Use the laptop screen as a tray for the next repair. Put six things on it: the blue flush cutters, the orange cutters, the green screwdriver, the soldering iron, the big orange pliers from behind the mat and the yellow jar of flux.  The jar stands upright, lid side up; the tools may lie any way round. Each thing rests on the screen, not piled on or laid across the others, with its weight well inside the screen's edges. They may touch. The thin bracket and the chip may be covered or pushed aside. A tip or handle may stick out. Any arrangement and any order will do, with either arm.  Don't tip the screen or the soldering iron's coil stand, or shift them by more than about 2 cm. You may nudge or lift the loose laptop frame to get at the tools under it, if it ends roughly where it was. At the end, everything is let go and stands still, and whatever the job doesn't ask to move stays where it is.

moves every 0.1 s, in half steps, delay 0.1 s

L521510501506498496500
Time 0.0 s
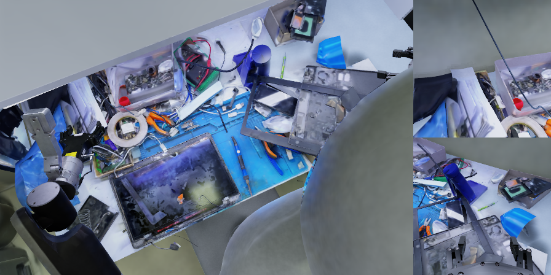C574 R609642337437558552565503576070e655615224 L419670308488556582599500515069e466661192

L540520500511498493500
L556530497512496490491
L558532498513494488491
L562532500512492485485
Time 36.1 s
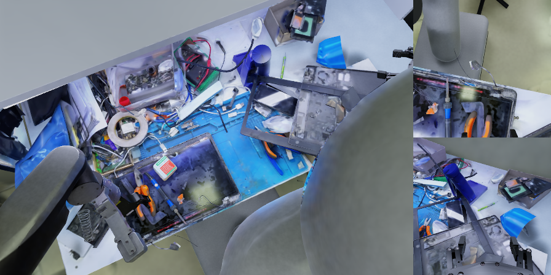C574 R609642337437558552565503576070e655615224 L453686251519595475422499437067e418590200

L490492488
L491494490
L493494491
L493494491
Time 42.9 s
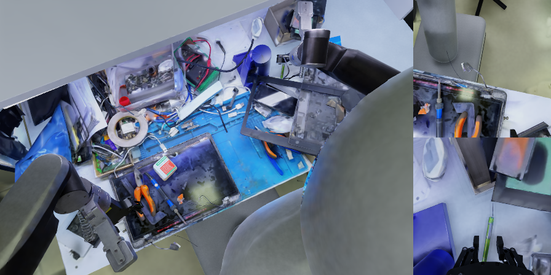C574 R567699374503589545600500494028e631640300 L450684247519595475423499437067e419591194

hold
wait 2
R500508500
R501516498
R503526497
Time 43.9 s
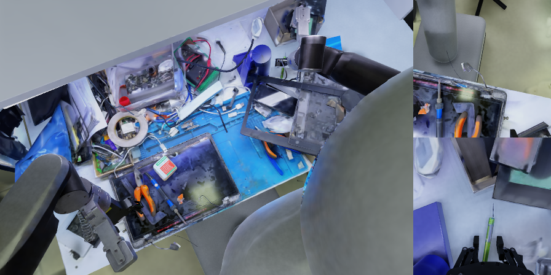C574 R567704374503589545600500494028e632638302 L450684247519595475423499437067e419591194

R502512501
R499508497500500500473
R500506496500500500473e503492503
R500504496500500500484e503492503
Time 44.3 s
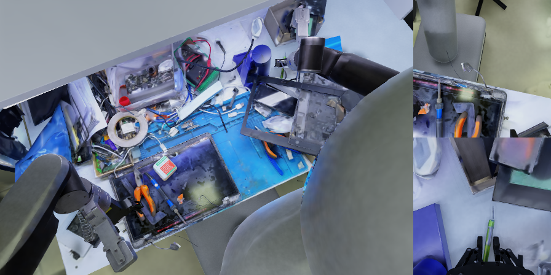C574 R567706375503589546600500493013e632638302 L450684247519595475423499437067e419591194

R501502498498500499492
R501502498498500499492
R501502498500500500492
R501490498500498500492
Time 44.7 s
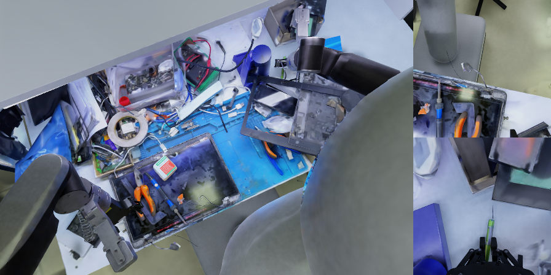C574 R567706375503589546600500493009e632637302 L450684247519595475423499437067e419591194

R500478496
R502470501500490500492
R499468502502482501492
R506468502502478501492
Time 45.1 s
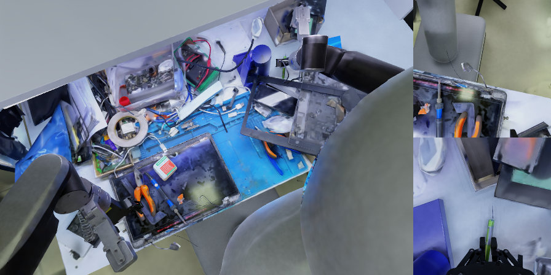C574 R567703373501589545600500499009e634635303 L450684247519595475423499437067e419591194

R504468500500474500492e533452504
R506468500500472500492e533450504
R507464505503472499492
R508466503503472499492
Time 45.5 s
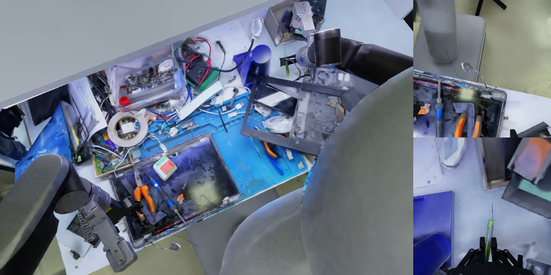C574 R567697373492590544598500518009e640627303 L450684247519595475423499437067e419591194

R506466500502472501492
R506468500502474501492
R506470502503476499492
R503480503503486499492
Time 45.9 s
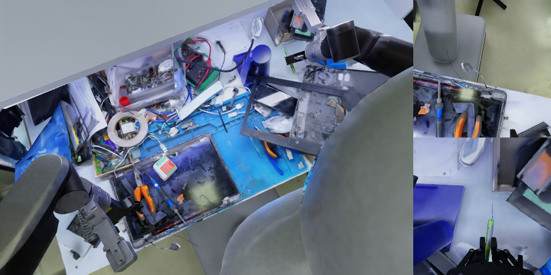C574 R568692372483589541593500538009e645621301 L450684247519595475423499437067e419591194

R502488505
R499494502
R499496502
R499496502
R499496502
hold
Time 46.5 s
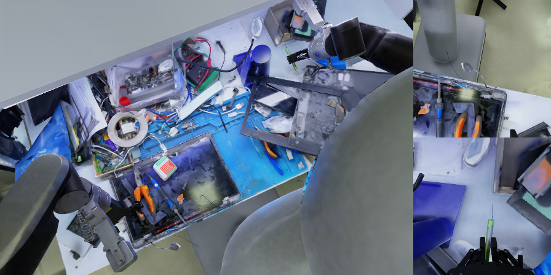C574 R568690372482589541591500541009e646620301 L450684247519595475423499437067e419591194

hold
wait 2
R496492492499498502492e504494500
R490468471497492503492e515476495
R484442441496484505492e526454486
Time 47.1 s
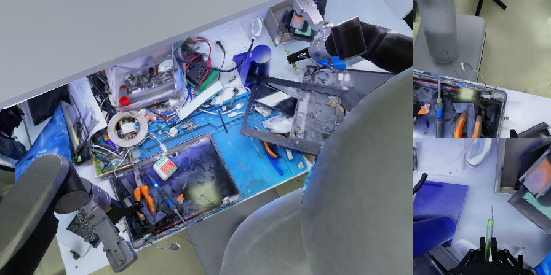C574 R568688370480589540590501543009e647618300 L450684247519595475423499437067e419591194

R481426414496478505492e536438477
R484424387493474502492e539428470
R492432373492474499492e537426465
R499446376491476497492e531432462
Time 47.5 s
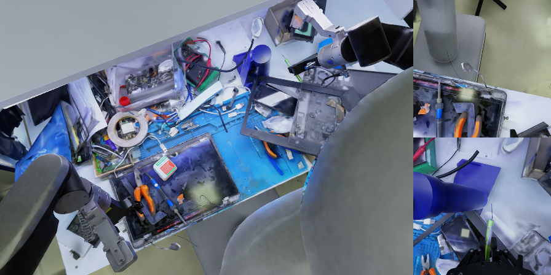C574 R563675350471591531582507556009e653607296 L450684247519595475423499437067e419591194

R505464393491480497492e523446466
R505476436496490499492e515468476
R503490475e506486489
R501498496
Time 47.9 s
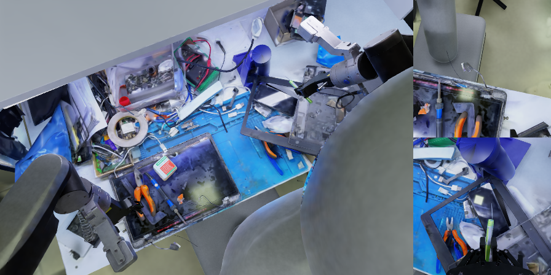C574 R564668332470592523576509565009e657597290 L450684247519595475423499437067e419591194

hold
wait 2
R496502500500498500492e499504504
R485504501499494502492e495510509
R470506502500490506492e492518516
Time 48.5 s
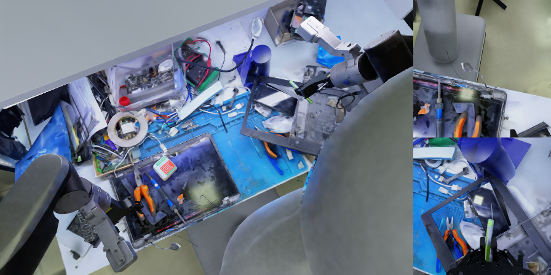C574 R563668332469592523575509566009e657597291 L450684247519595475423499437067e419591194

R454508502501486509492e487524523
R443514498500482511492e480532531
R427516494501478513492e473538537
R419518489501474513492e466544541
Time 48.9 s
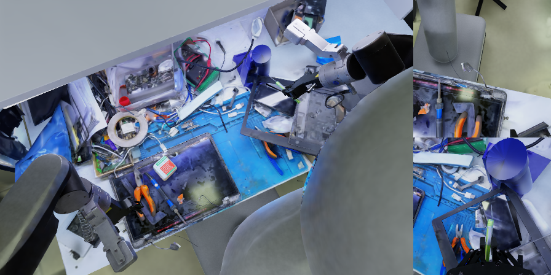C574 R553670332461590520566512574009e654603296 L450684247519595475423499437067e419591194

R409520481501468513492e457548546
R403522475501466513492e450552548
R398522464501462513492e444552548
R396524453502460511492e435552548
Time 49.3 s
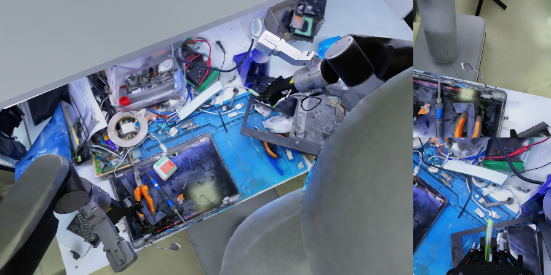C574 R535674328449585512546516587009e646612304 L450684247519595475423499437067e419591194

R397526445501458509492e428552546
R398528435502454507492e420550543
R403530428505454504492e415546539
R410530422506454502492e411542533
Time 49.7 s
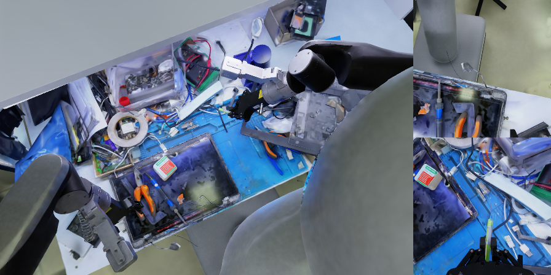C574 R515679317442582497516515598009e631622313 L450684247519595475423499437067e419591194

R415528417506454500492e409538528
R426528417509456499492e408532524
R433528416509456499492e410526518
R443528419510458497492e410522512
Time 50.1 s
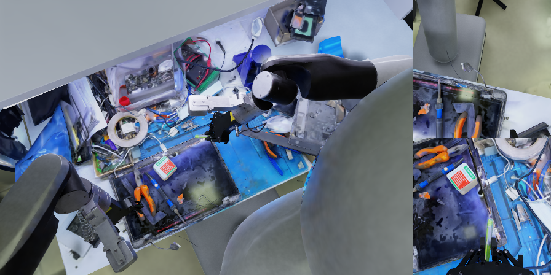C574 R499685301446582483484509598009e614629318 L450684247519595475423499437067e419591194

R451526426511462493492e414518509
R457522431511464493492e418514504
R463520439512468496492e425510500
R472518449510474495492e435506497
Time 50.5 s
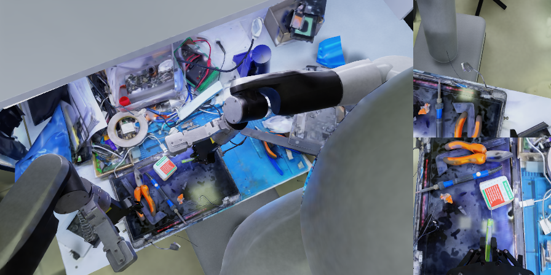C574 R490691287454586477458502591009e597633319 L450684247519595475423499437067e419591194

R478514456510478495492e444504496
R481510465510482495492e453502495
R488508474506486496492e465502496
R492506486503492499492e482500497
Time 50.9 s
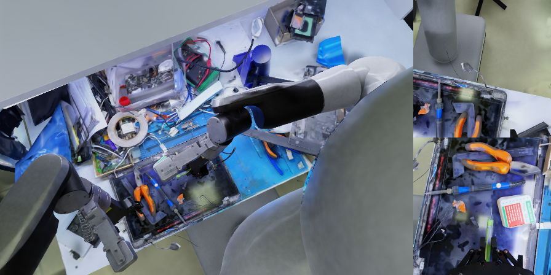C574 R486693279461589476445498583009e587634319 L450684247519595475423499437067e419591194

R497504497e492498499
hold
hold
hold
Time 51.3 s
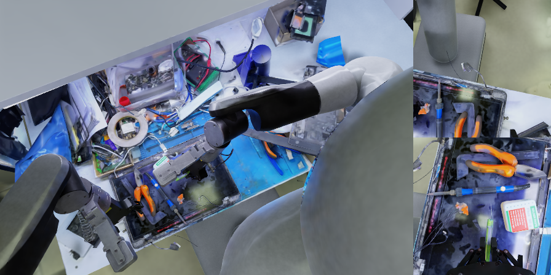C574 R485694278461589476443497582009e586634319 L450684247519595475423499437067e419591194

hold
R497512501
R498522499
R501528498
R501530496
R501520496
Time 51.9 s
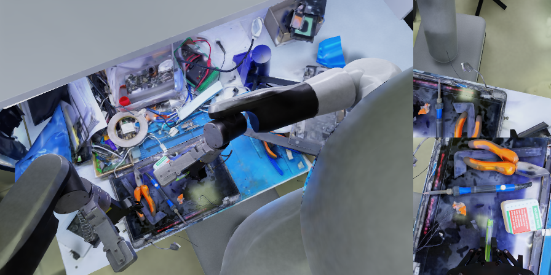C574 R485698278461589476443497582009e585634318 L450684247519595475423499437067e419591194

R501518496e494492504
R499520497e494490504
R501516503
R501512498
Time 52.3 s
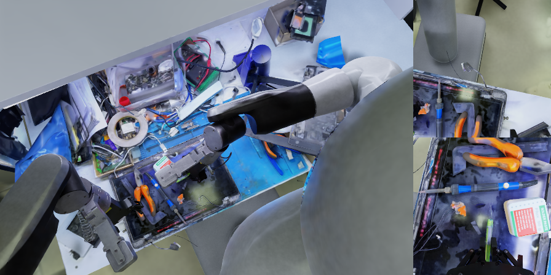C574 R485702277461589476443497582009e585634318 L450684247519595475423499437067e419591194

R501510498
R501508498501500498517
R500504500500500500518
R500502500500500500515
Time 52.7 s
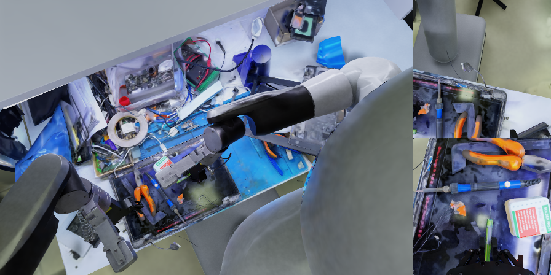C574 R485703277461589476443497582016e585634318 L450684247519595475423499437067e419591194

hold
hold
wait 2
R503490499
R500478500
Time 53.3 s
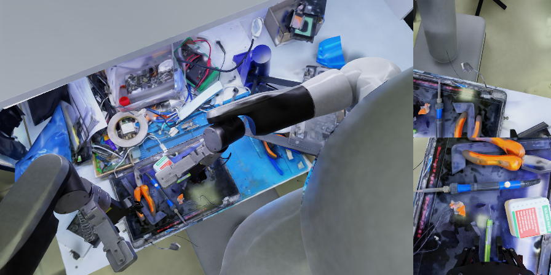C574 R485703277462589476443497582025e585634318 L450684247519595475423499437067e419591194

R498468499e495476513
R497468501e494472515
R499468504
R499470502
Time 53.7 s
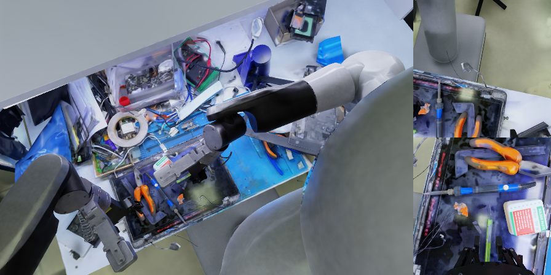C574 R485698277462589476443498582025e584631320 L450684247519595475423499437067e419591194

R497480501
R499490502
R500496500
hold
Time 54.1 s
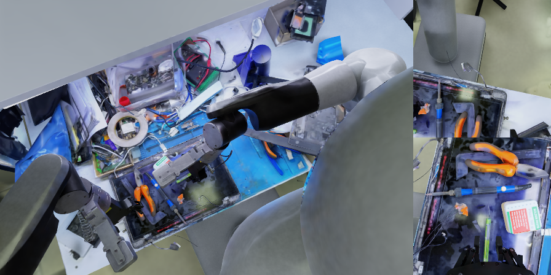C574 R485695277462589476443497582025e584630320 L450684247519595475423499437067e419591194

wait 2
R499498497e503502499
R497500490495502507500e510512495
R492502480489502513500e523524489
R491506473486504516500e534538483
R488506468482508521500e546548474
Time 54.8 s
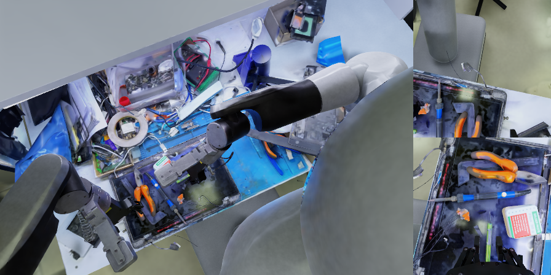C574 R483695275455585473444497583025e588633319 L450684247519595475423499437067e419591194

R490504462478512526500e559554467
R495502466474516529500e572556456
R501498468474520531500e580556446
R508496477473524533500e587552438
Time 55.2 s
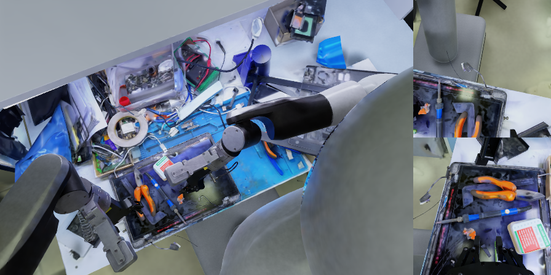C574 R480693269436569466452499588025e599643312 L450684247519595475423499437067e419591194

R519492484473528533500e594544430
R530490494474534531500e599534424
R542488501476536530500e601522418
R555488508478538526500e601508416
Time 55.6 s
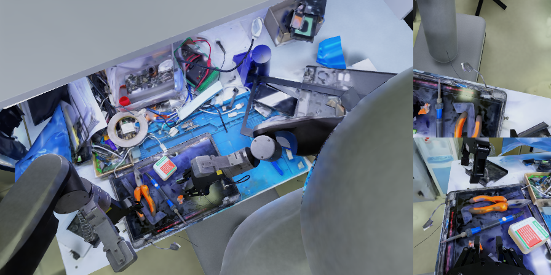C574 R483689268415544472471505596025e617650299 L450684247519595475423499437067e419591194

R567486514478540524500e599492417
R577484516482540521500e598478421
R588482516482538519500e591464427
R593478513483536517500e584454435
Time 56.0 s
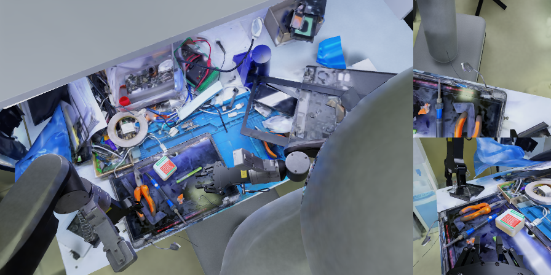C574 R495683272403524494498515599025e636648283 L450684247519595475423499437067e419591194

R593478513486534514500e577446443
R593474509487532512500e566440454
R590472505487528512500e556436463
R582470503488524510500e548438473
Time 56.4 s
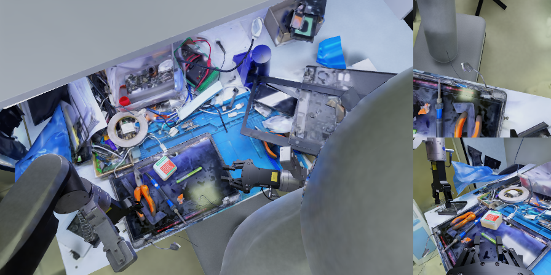C574 R511677276402513514517523596025e649640273 L450684247519595475423499437067e419591194

R574470502488522508500e539440480
R565470498489518507500e532446488
R555474497489514507500e524452494
R544478497492510505500e518462498
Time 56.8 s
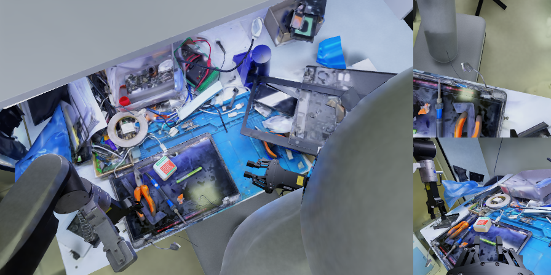C574 R526670278405506530530532590025e658628269 L450684247519595475423499437067e419591194

R530486498494506504500e511472500
R518492498e506484500
R507498498e503494499
hold
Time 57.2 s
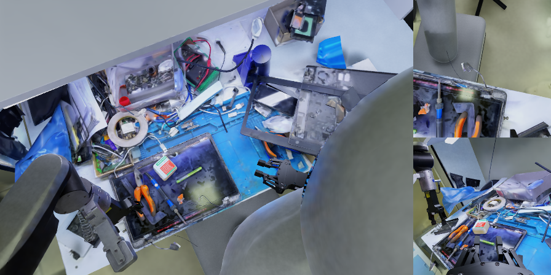C574 R532666278406505534534537587025e660622269 L450684247519595475423499437067e419591194

hold
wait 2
R503514503500506494500e500504487
R513552516502516477500e502510467
R535596532503530458500e501512439
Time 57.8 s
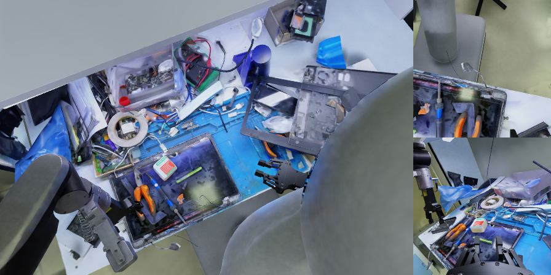C574 R533669279408509537538535586025e660622267 L450684247519595475423499437067e419591194

R566624541504540444500e503510418
R594622541506542438500e501500411
R603598534506536443500e499492421
R577562518504524461500e499492446
